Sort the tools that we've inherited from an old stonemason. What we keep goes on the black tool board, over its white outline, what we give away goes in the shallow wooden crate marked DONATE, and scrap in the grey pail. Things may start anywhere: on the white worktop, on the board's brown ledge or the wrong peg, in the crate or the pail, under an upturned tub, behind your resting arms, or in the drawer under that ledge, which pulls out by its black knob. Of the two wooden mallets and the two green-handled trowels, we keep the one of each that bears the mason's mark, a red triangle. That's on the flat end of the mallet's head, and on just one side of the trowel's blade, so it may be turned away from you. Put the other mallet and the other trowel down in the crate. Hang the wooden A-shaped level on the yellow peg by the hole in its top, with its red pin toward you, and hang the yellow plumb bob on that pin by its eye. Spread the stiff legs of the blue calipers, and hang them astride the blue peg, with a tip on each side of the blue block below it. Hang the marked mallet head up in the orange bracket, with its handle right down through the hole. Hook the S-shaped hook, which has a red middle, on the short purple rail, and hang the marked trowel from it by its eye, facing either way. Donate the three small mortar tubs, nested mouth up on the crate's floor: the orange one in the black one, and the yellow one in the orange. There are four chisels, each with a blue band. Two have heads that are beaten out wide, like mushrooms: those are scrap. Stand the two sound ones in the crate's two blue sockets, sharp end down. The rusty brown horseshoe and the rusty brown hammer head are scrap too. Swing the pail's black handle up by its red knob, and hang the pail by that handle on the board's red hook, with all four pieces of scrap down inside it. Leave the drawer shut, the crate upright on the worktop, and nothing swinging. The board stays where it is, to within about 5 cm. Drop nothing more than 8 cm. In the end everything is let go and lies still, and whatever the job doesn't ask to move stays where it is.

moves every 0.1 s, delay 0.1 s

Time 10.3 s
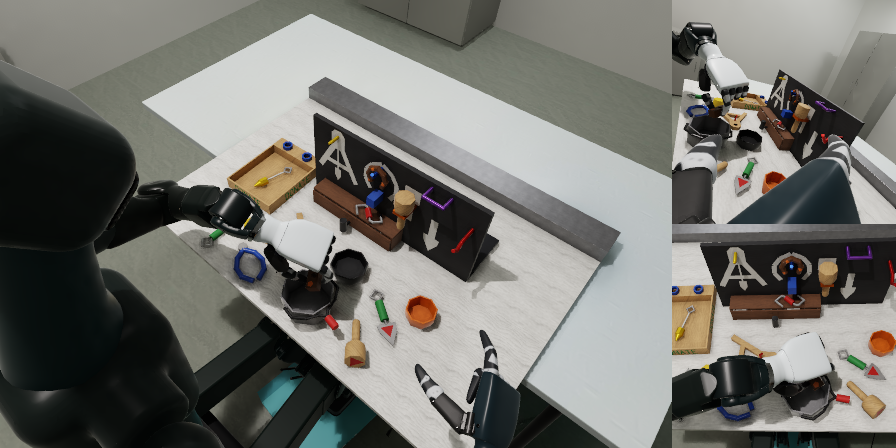C550 R546669328467506594587464533095e502697238 L488703381509599494597490477025e407685418

L500521501
L500518504
L499513501
L498512500
L499510500e497496504
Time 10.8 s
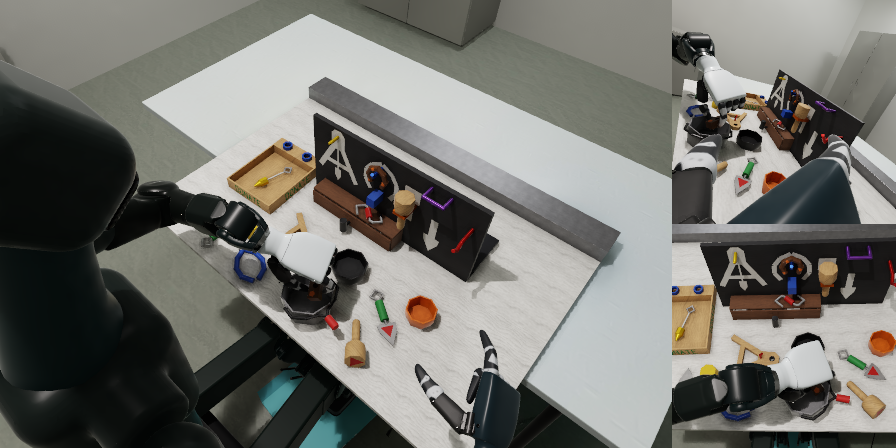C550 R546669328467506594587464533095e502697238 L489710381508600496597491476026e406686418

L499510500e497495505
L499510502
L500507503
L501507503
L500508502
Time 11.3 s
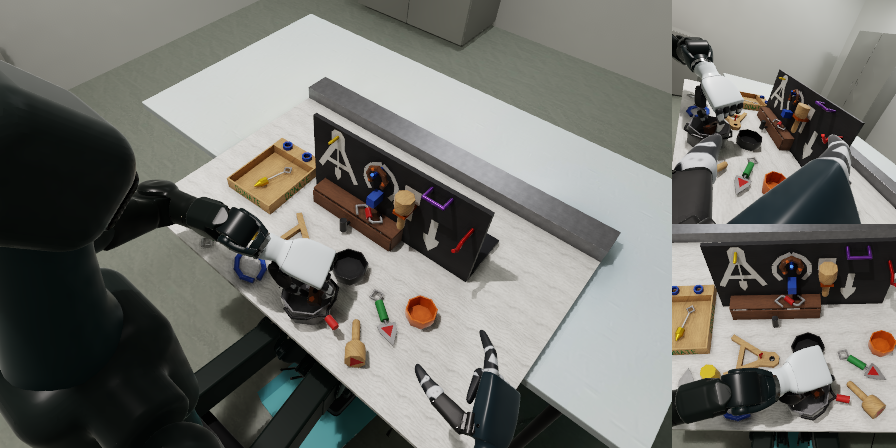C550 R546669328467506594587464533095e502697238 L489714381508600496597491476026e405686419

L499506501499500501528
L499503500499500501528e500495503
L500501500500500500520e500495503
L500501501500500500506
hold
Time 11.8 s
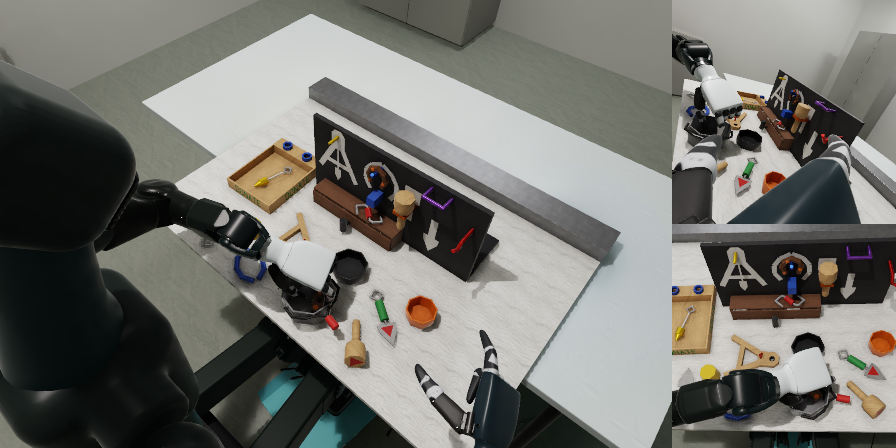C550 R546669328467506594587464533095e502697238 L488716380508600495597491476042e404686419

hold
hold
hold
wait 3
L494491495
L488483489
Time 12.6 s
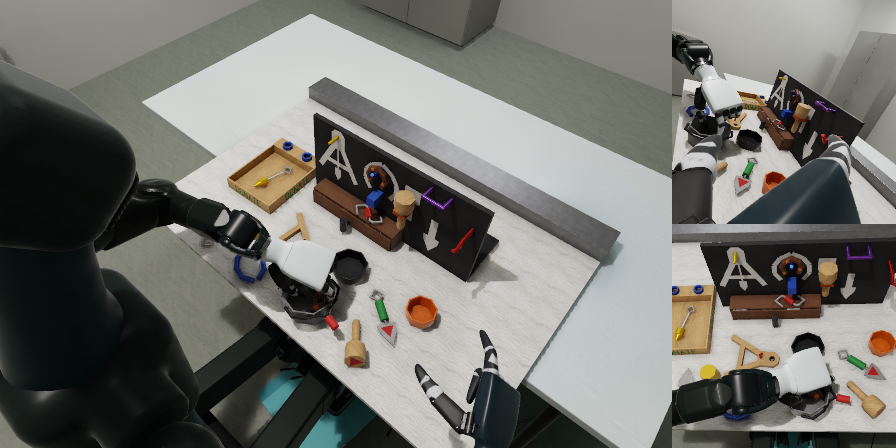C550 R546669328467506594587464533095e502697238 L488716381507600495597492476043e404685419

L485477485501501500505
L485476485501501499505
L494477496504504494507
L502478505507507490507
L511478519511507487510
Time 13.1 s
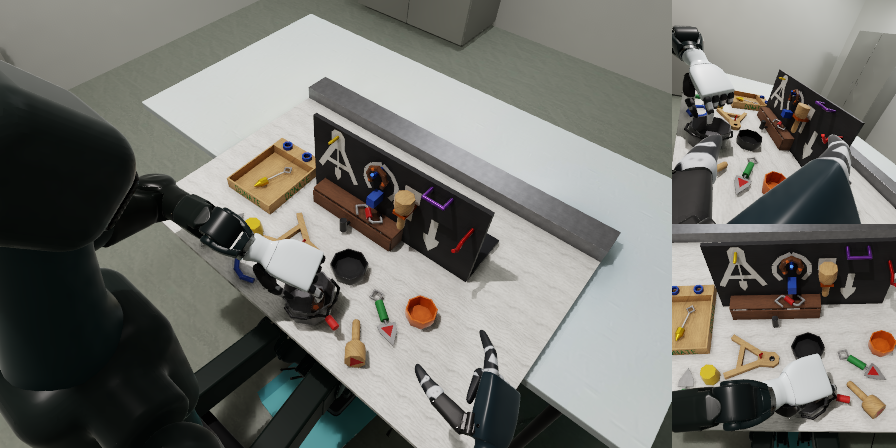C550 R546669328467506594587464533095e502697238 L483707376510599497596489473046e404682421

L515476526513506486508
L517477530514504487510
L517479532513503489508
L514484525510502492506e497477511
L514485526510501493509e499473512
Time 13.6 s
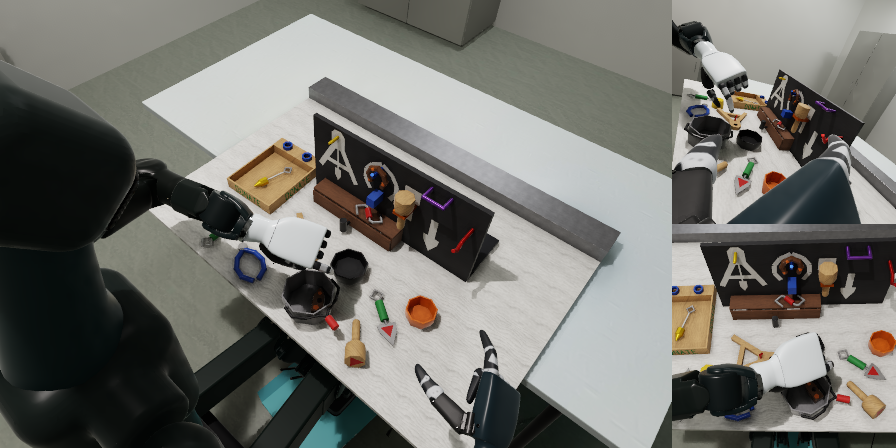C550 R546669328467506594587464533095e502697238 L490697387532594514589476461054e401676426

L516483528513502492509
L515483528512502492506
L515484527512502494508
L516485528513502494508e502471508
L516484527512502494506e503468508
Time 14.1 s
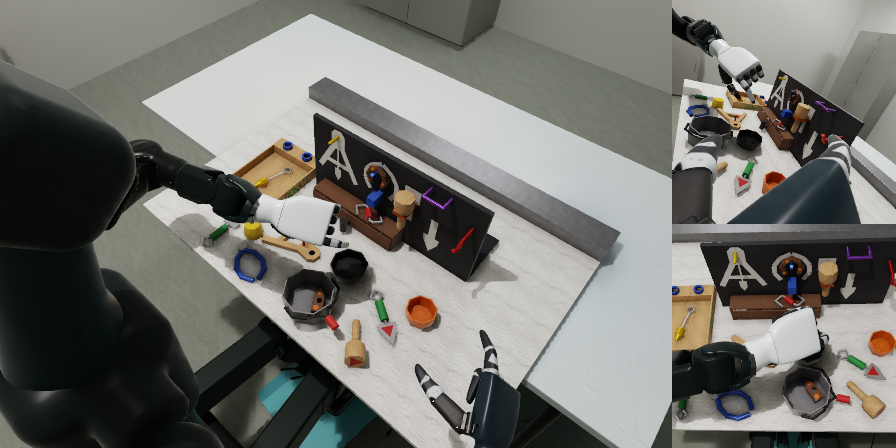C550 R546669328467506594587464533095e502697238 L498689399545585529584472453062e400666429

L516483529513502495509
L517481531514502495509
L516483528513502495507
L516484528514502496506e508472502
L517485529514502497506e510469501
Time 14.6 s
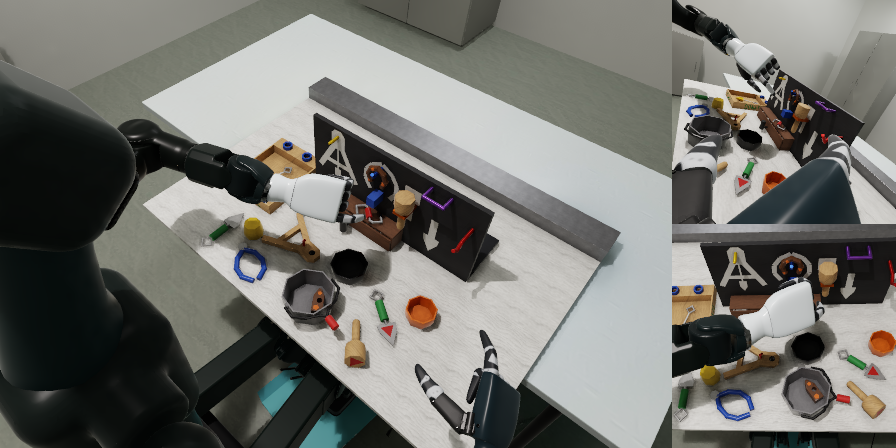C550 R546669328467506594587464533095e502697238 L506682412554573543579475444069e402655431

L516483529514501497505
L517482529515501498500
L518484528516502499500
L516488525513502500500e514477496
L515492520511502501500e515477495
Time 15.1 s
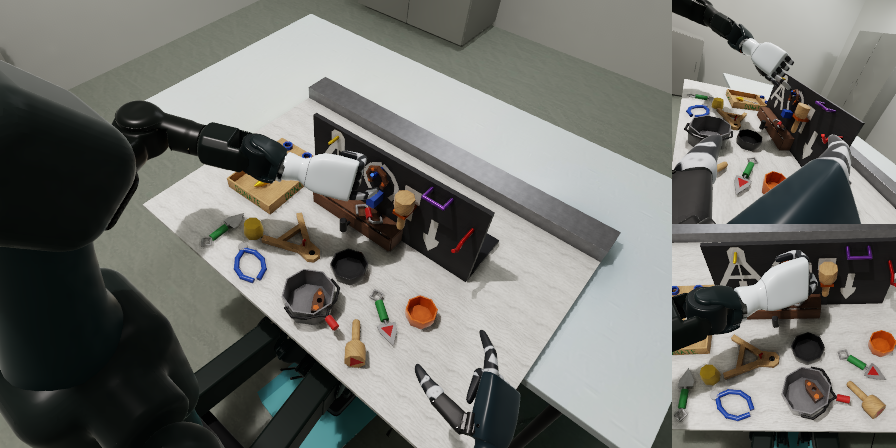C550 R546669328467506594587464533095e502697238 L513675426558559557576486437071e406645431

L513494518512502502500
L512494515511502502500
L509497510508501501500
L507502507505500501500
L505507503e509495496
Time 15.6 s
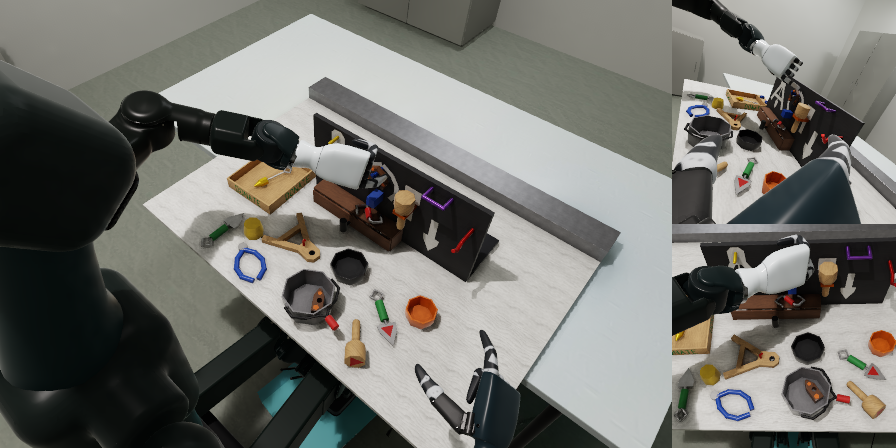C550 R546669328467506594587464533095e502697238 L518672434558550564575497434071e412638429

L505509502e508495496
L505507502
L504506502501501501500
L504507502
L504506501501501501500
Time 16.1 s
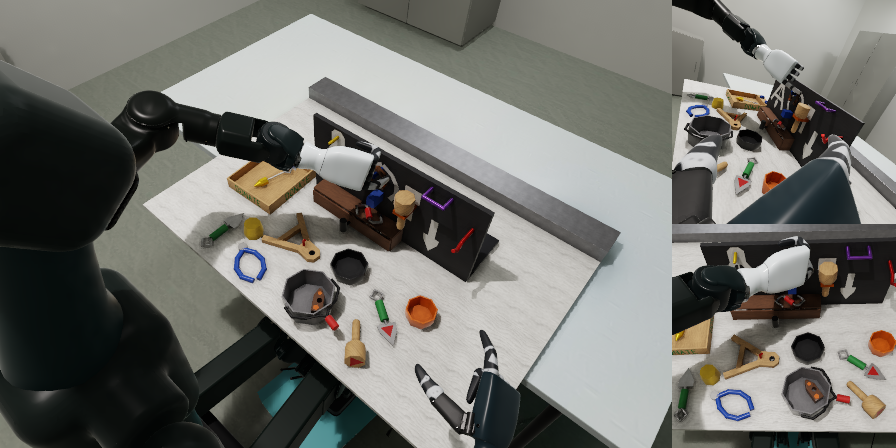C550 R546669328467506594587464533095e502697238 L520675436558550564575499434071e414638428

L503505500
L501503498
L500503498
L500503498
L500502499
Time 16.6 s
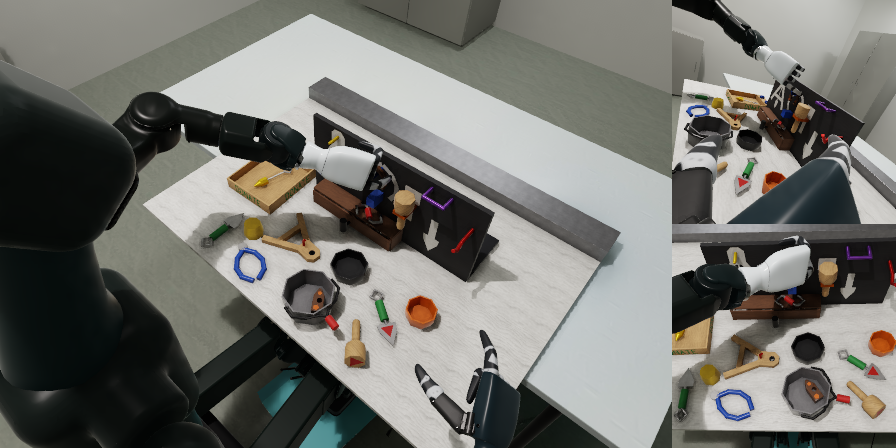C550 R546669328467506594587464533095e502697238 L521676436558550565575500433071e415638427

hold
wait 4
L502508503
L504515505
L505518506
L504516505
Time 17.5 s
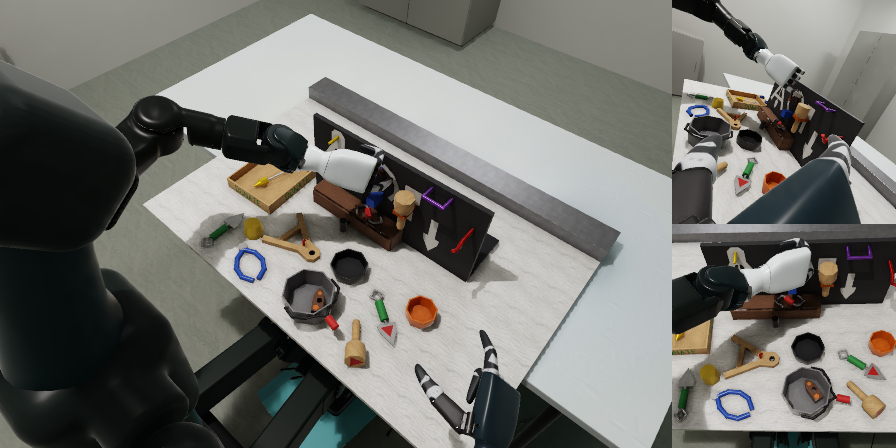C550 R546669328467506594587464533095e502697238 L522679437558550565574500433071e416640427

L503510504
L502507503
L501503502
hold
L500500500500500499460
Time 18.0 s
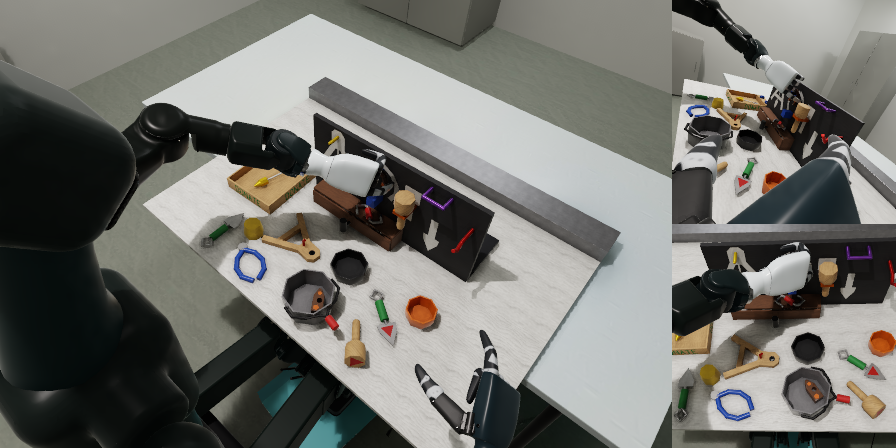C550 R546669328467506594587464533095e502697238 L523683438558550565574500433071e418643426

L501500500500500499460
L500501500500500500460
L500500500500500500460
L500500500500500500460
L500500500500500500460
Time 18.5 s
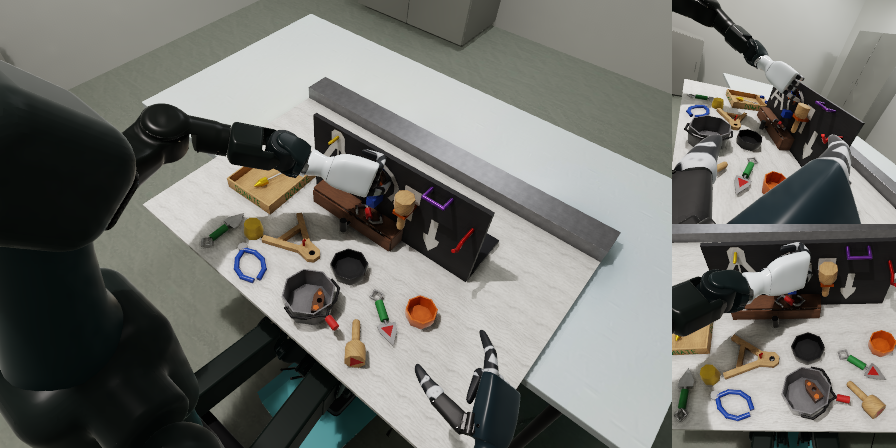C550 R546669328467506594587464533095e502697238 L523683438558550565574500433052e418643426

L499495499
L498490498
L495490494
L493491494
L491494491
L491496490
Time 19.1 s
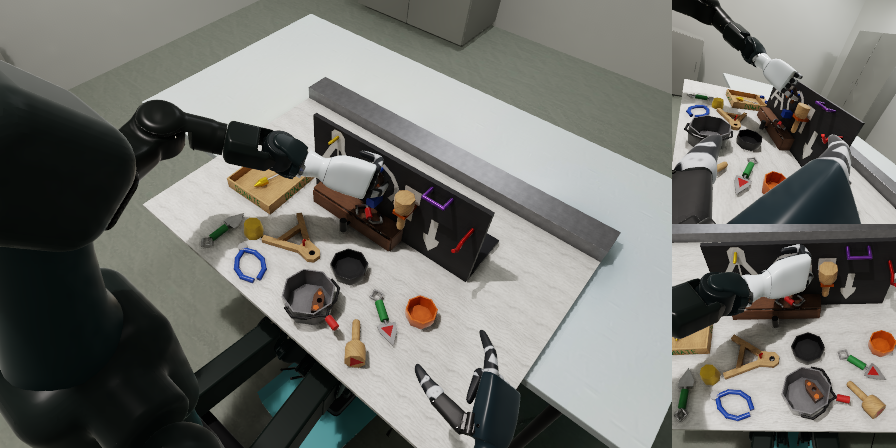C550 R546669328467506594587464533095e502697238 L521682436558550564574500433052e416642427

L494497493
L494497495
L494496496
L494496495
L494496495
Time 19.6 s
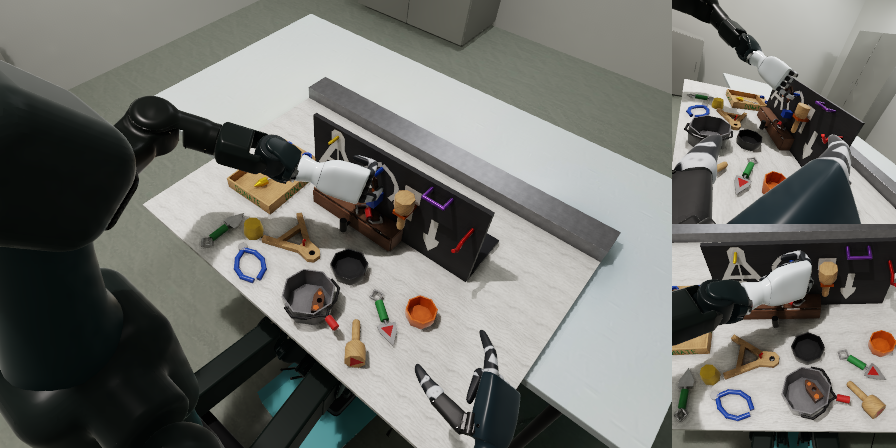C550 R546669328467506594587464533095e502697238 L518681432558550564574500433052e413641429

L495496495
L495496495
L496496496
L497496498
L499496500
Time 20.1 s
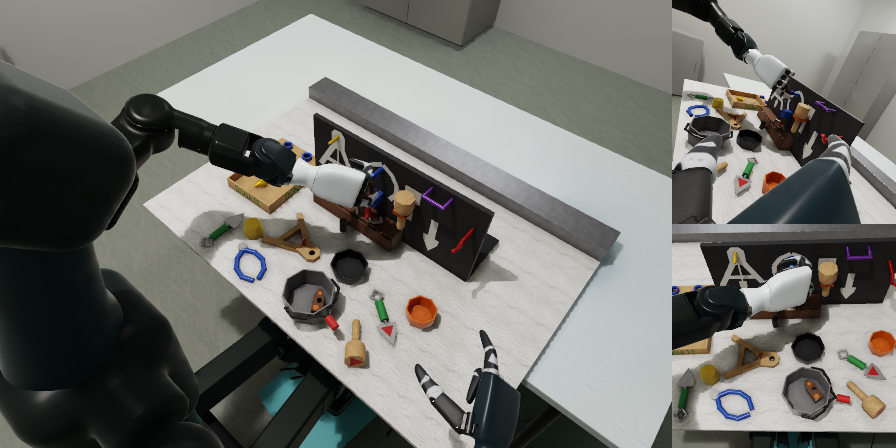C550 R546669328467506594587464533095e502697238 L516681429558550564574501432052e411640429

L500496501
L500496501
L500496501
L500496501
L501497501
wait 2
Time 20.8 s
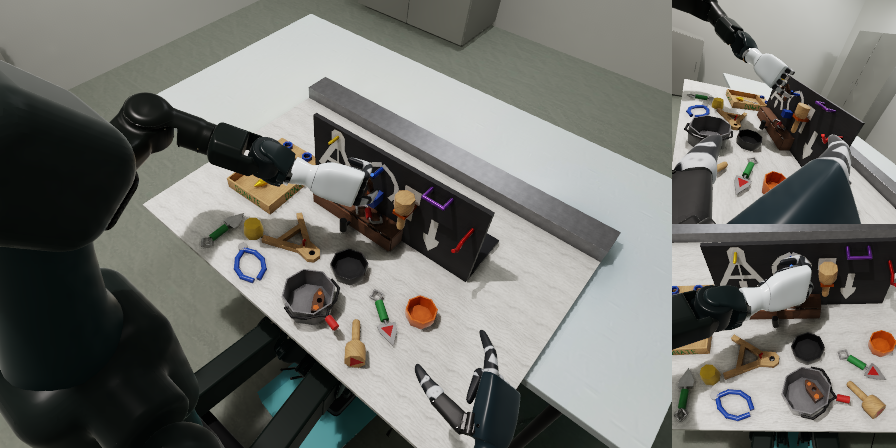C550 R546669328467506594587464533095e502697238 L515681430558550564574500433052e411640430

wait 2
L496503493493496499490
L492506487486493498490
L489509481483494499490
L487512482482493500490
L487511482482492500490
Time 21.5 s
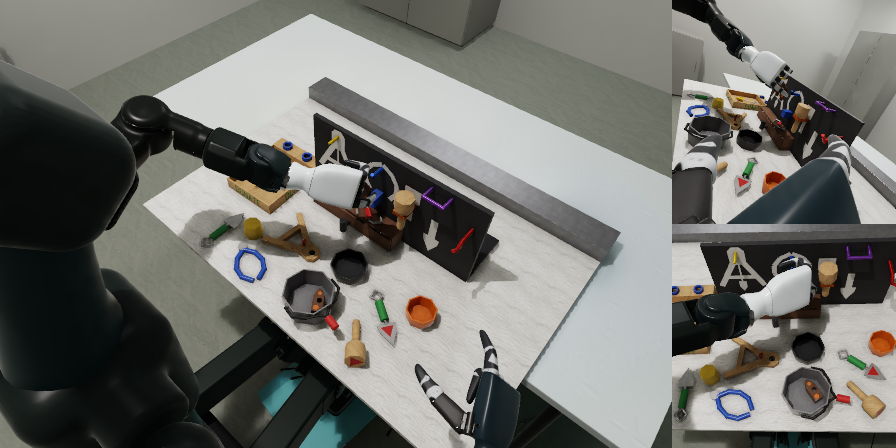C550 R546669328467506594587464533095e502697238 L513681425553560560580488441052e409642430

L488510481482493500490
L487511480483493501490
L486510481483493502490
L486510480482493503490
L486510480482493503490
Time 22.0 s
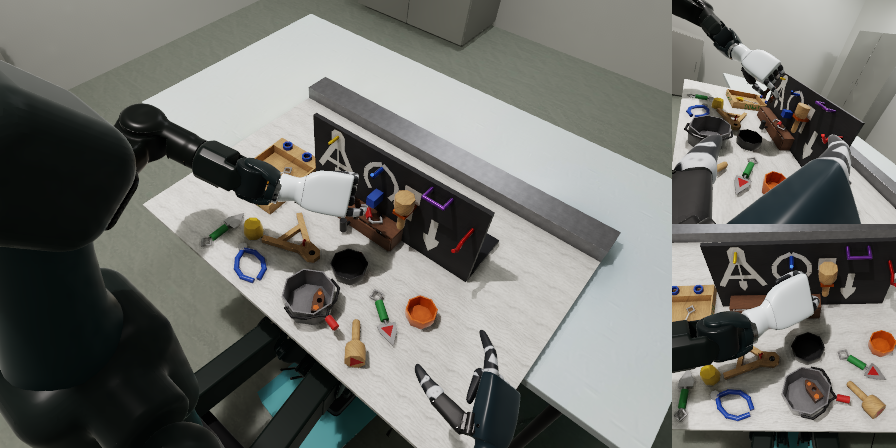C550 R546669328467506594587464533095e502697238 L507685416544577546587475458052e406648431

L486510480483493504490
L486510479483493505490
L486509479483493505490
L486509478483494505490e496521498
L485510478483495506490e496523498
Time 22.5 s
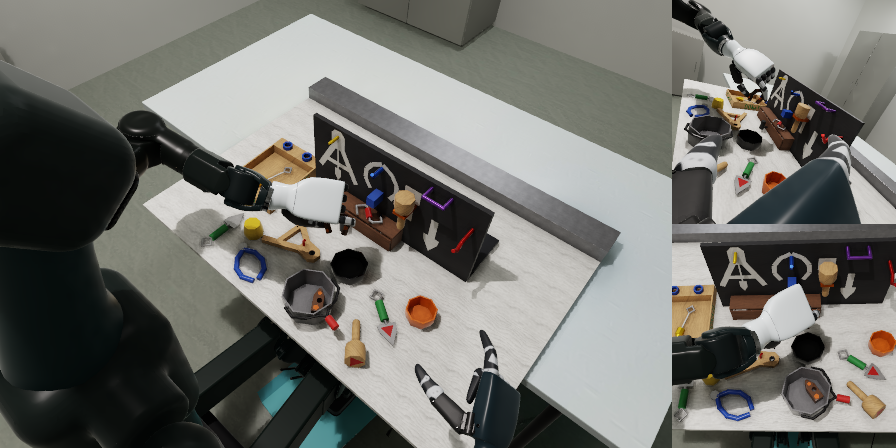C550 R546669328467506594587464533095e502697238 L500689408532591526594473479052e405652431

L485511477482495507490
L485511477483495508490
L486509478483495508490
L487509478484495508490e500524494
L487510479484495509490e500527493
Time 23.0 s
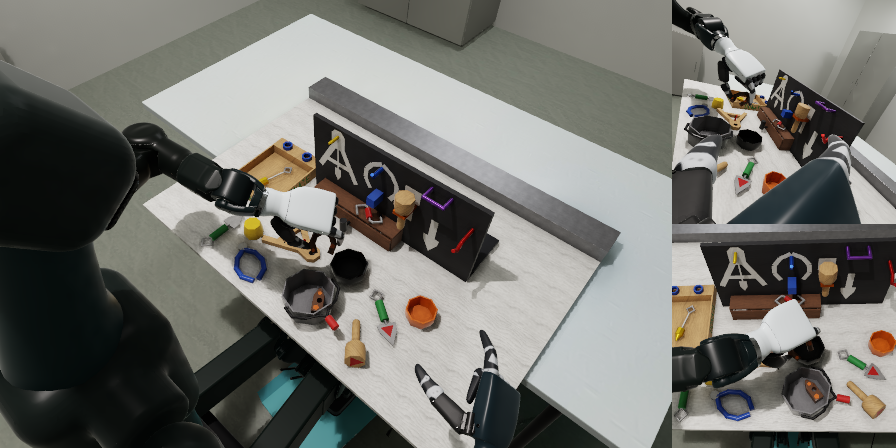C550 R546669328467506594587464533095e502697238 L493694398517599501598483495052e404659430

L487512477482496509490
L487512480483495509490
L488512484484495509490
L489512484484495509490e500526491
L491512488486495509490e500528489
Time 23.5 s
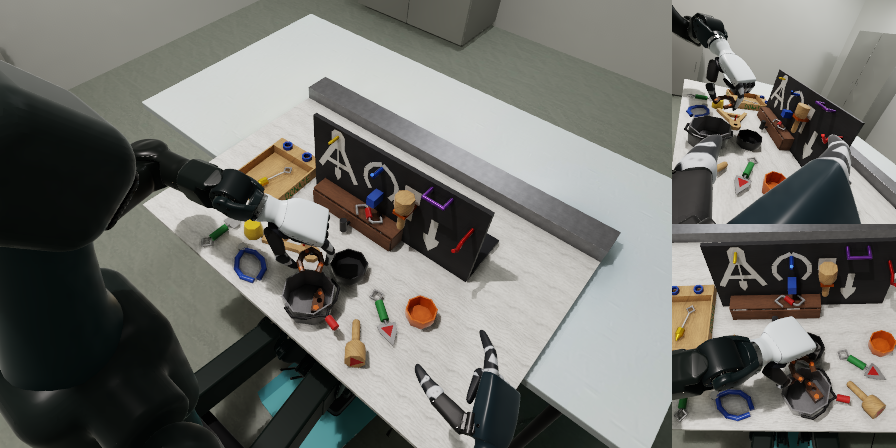C550 R546669328467506594587464533095e502697238 L486698389502597475600499505052e404667428

L493513489486494508490
L496518493490496505490
L498522497494497503490
L498526498497499502490
L499525498e496526488
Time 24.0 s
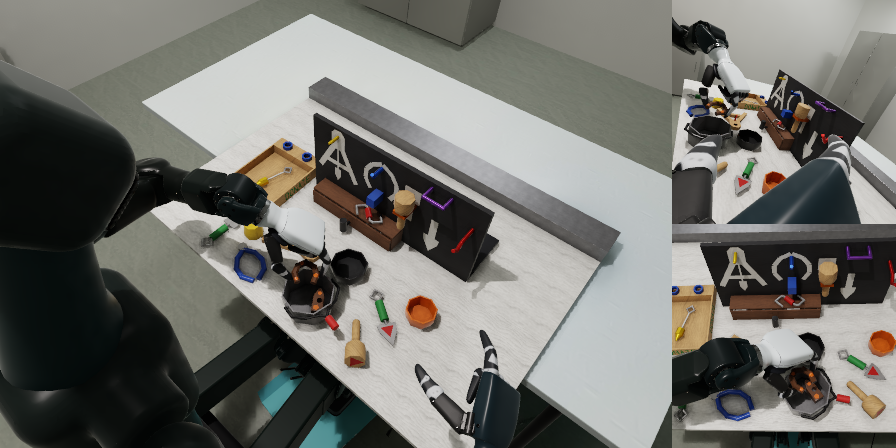C550 R546669328467506594587464533095e502697238 L484705386495591460599510511052e403676425

L499523498e496526487
L499515496
L499512498
L500511500
L500512500e498515491
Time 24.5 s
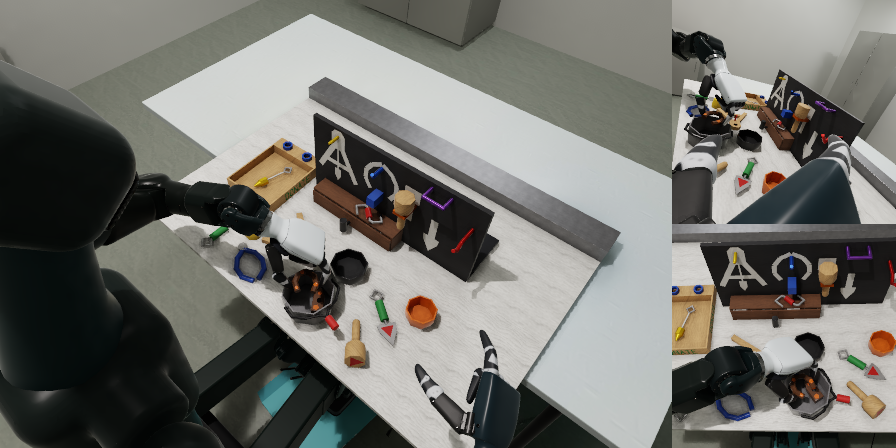C550 R546669328467506594587464533095e502697238 L483712385494591459599511510052e402683421

L500511499e498516490
L500511498
L500511499
L500510500
L500507499500499500533
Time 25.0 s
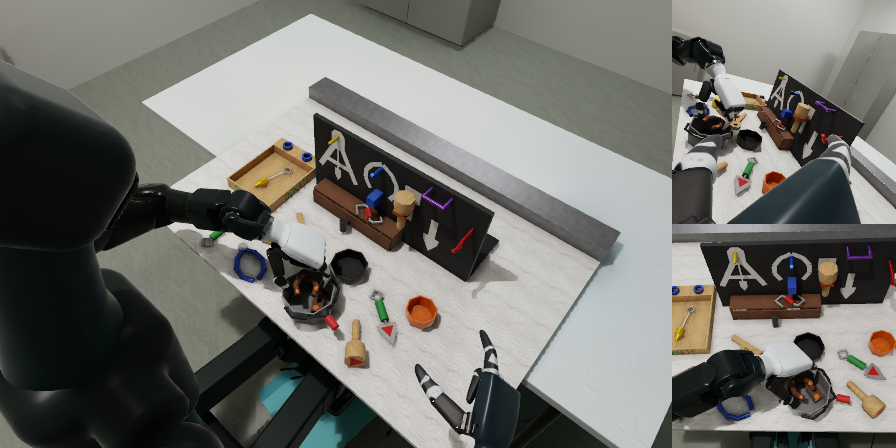C550 R546669328467506594587464533095e502697238 L483716386494591459599511510052e401688419

L500504499500500500533e499507495
L500502499500500500524
L500503498499500500506
L500503499
L499503499
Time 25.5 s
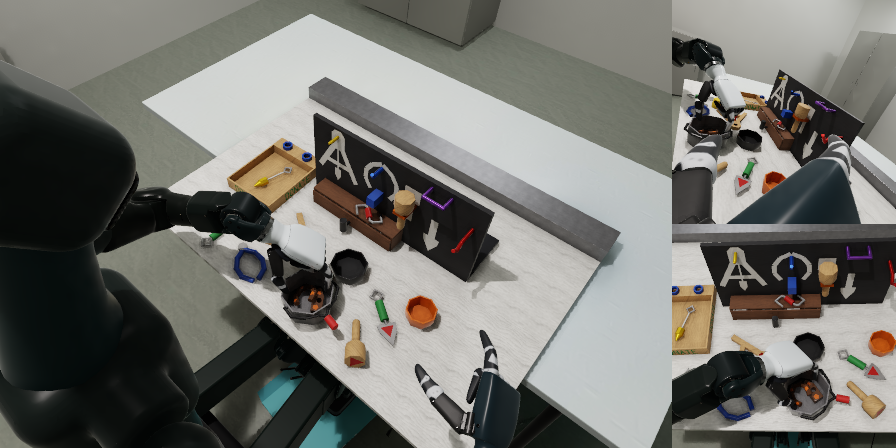C550 R546669328467506594587464533095e502697238 L484716385494591459599511510073e401689418

L499502500
hold
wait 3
L500489502
L501477505
L501469508501500500500
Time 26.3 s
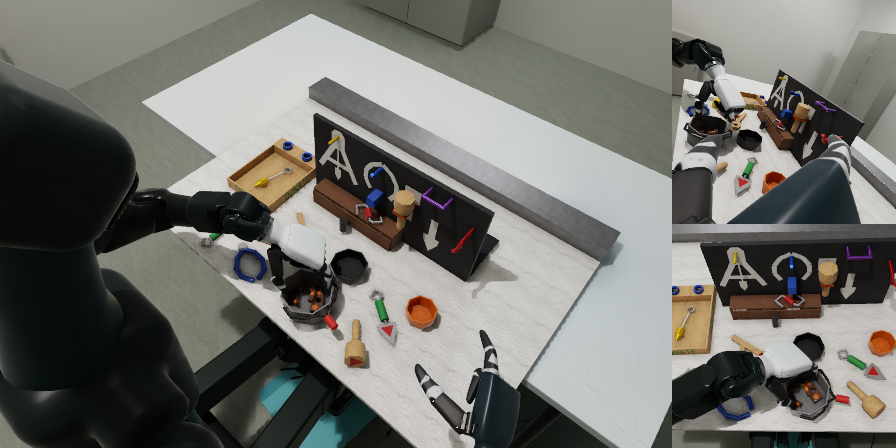C550 R546669328467506594587464533095e502697238 L483716385493591458599512510073e401689418

L504464513502500498500
L503475524504501499483
L503486535506502500483
L501494537506501501491
L501497538505499501483
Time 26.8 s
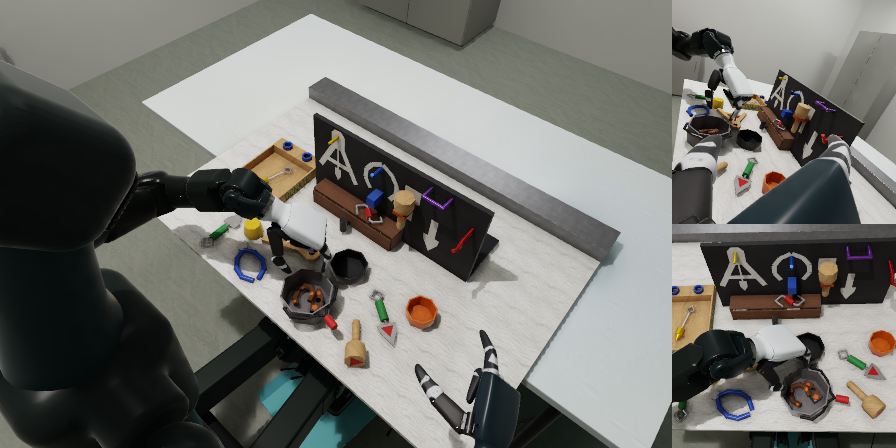C550 R546669328467506594587464533095e502697238 L483708394491593463599512508062e402681422

L501499538504498502483e494480512
L500501541504497502493e495480511
L500499531504498501500
L500501529503497501485
L500503532502497501484
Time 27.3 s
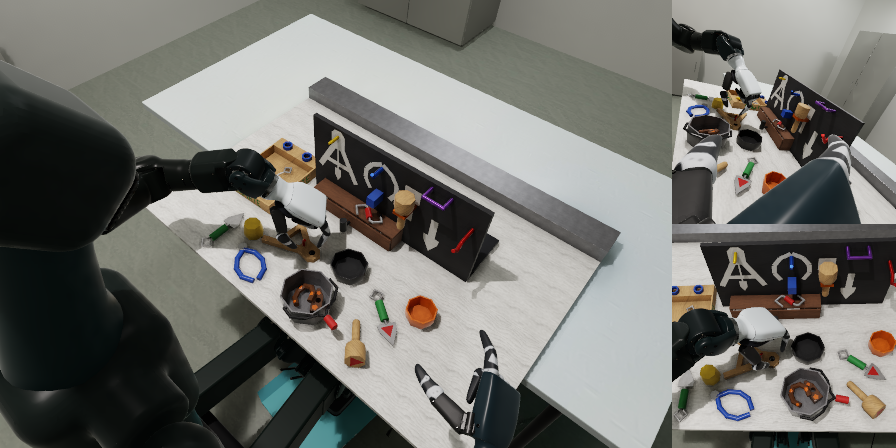C550 R546669328467506594587464533095e502697238 L483709410489594469598515512041e399675426

L500505538502496502493
L500502529502497501500
L500503526502497501500
L500505525501498501500e500486505
L500506527501497501500e501485505
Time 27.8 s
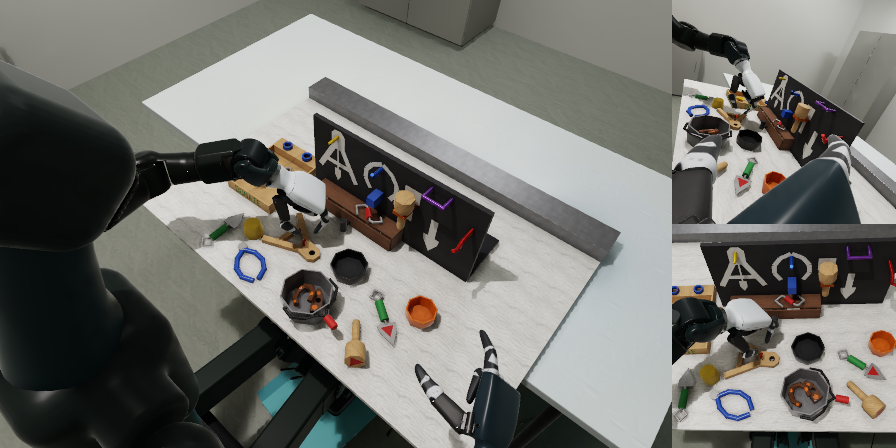C550 R546669328467506594587464533095e502697238 L483713423488595470597517516030e399673427

L499503524501497501500
L500500516
L501502508
L501504503
L500505501e500493502
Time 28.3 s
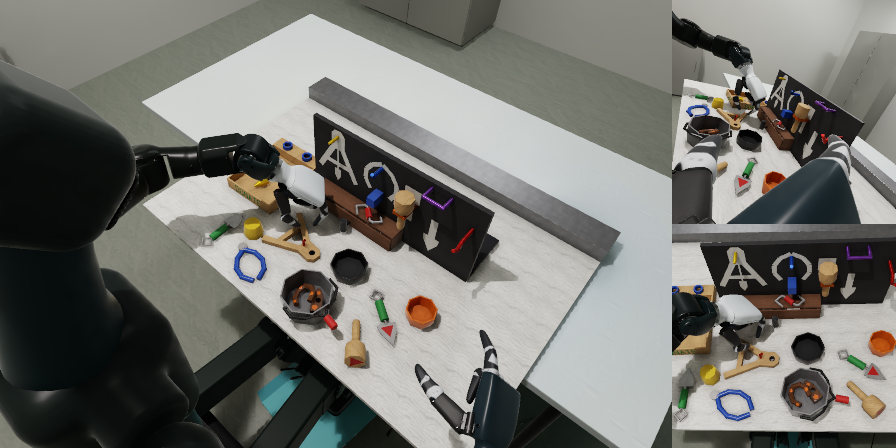C550 R546669328467506594587464533095e502697238 L482716431487595471596519519030e399670429

L500506500500500500500e500491503
L498506502
L501502503
L502501502
L501501502
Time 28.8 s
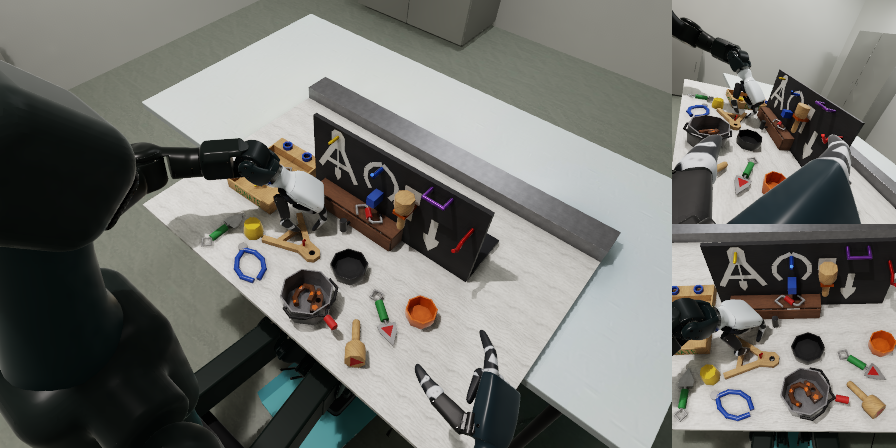C550 R546669328467506594587464533095e502697238 L481721431486595470596519518030e399669429

L501499502e501493502
L501498501e501493502
L501497502
L503493502
L503493502
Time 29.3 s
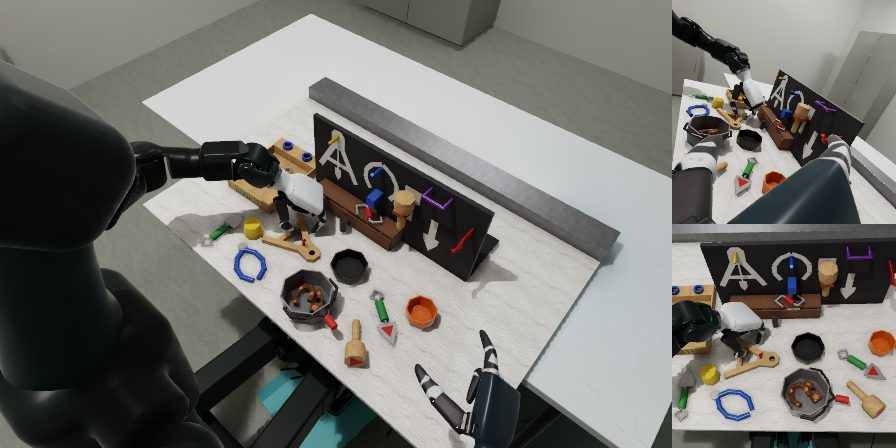C550 R546669328467506594587464533095e502697238 L480722430485595471596520518030e399668429

L502496501
L501498500
hold
hold
hold
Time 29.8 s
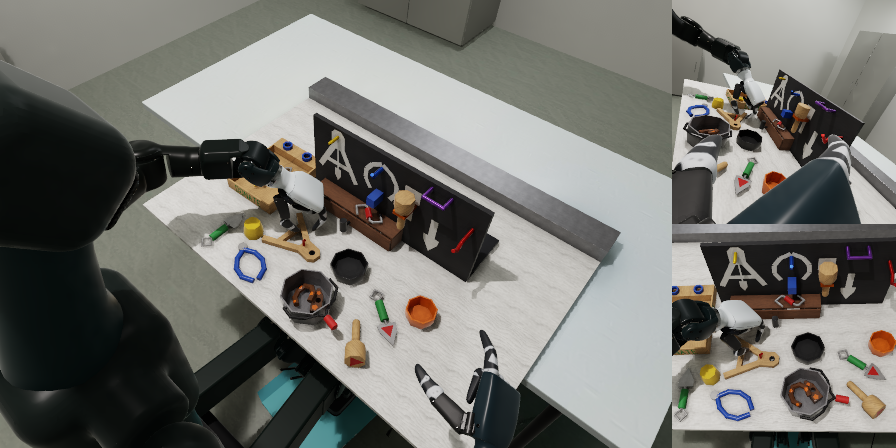C550 R546669328467506594587464533095e502697238 L481721431486595471596520518030e399668429

L500505499
L499510498
L498512498
L497513497
L497513496e501499500
L498513496e502497500
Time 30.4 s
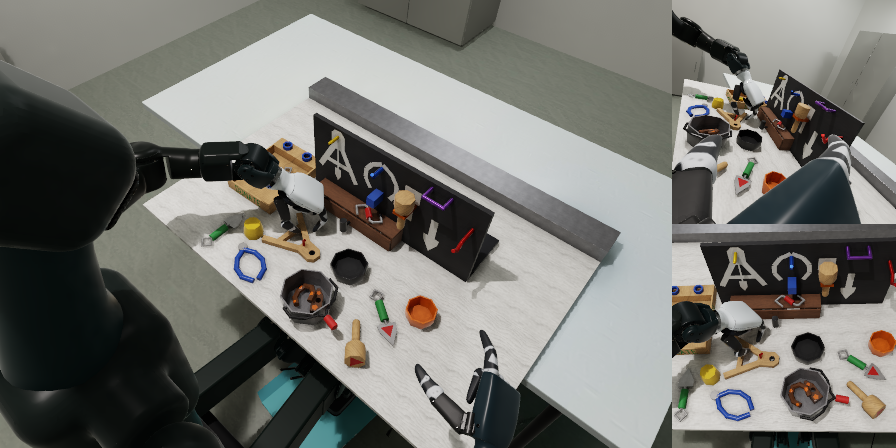C550 R546669328467506594587464533095e502697238 L481723431488595471597518519030e398669429

L496512497
L499506499
L499505500
L498506500
L498505500
